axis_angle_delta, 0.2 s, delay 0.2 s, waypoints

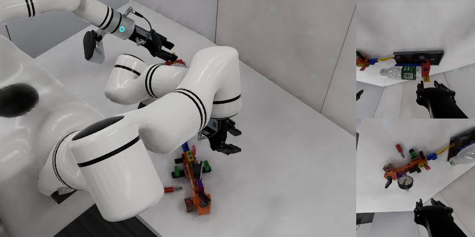R 391 -134 142, 57 -40 -72, 75 62 24, 38. L 509 192 135, 64 -43 -64, 56 83 0, 39. Camera -194 -531 1012, 47 46 -75, 70 -71 0

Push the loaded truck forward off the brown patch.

right position: 0.0 0.0 0.0; rotation: 0.02 0.47 0.88 0.3; gripper: 3.8
left position: 0.9 -0.8 -0.7; rotation: -0.80 0.60 -0.03 0.5; gripper: 3.3
